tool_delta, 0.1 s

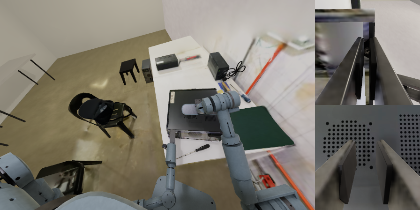R 126 560 352, 7 87 49, 99 -1 -13, 21. L -22 626 263, 13 0 99, 2 -100 0, 5. Base. Head 23 54. Camera 794, -15 78 61, 98 18 0

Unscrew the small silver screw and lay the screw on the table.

R500500500500500500499 L499500496500500498495 B500500500 E499499
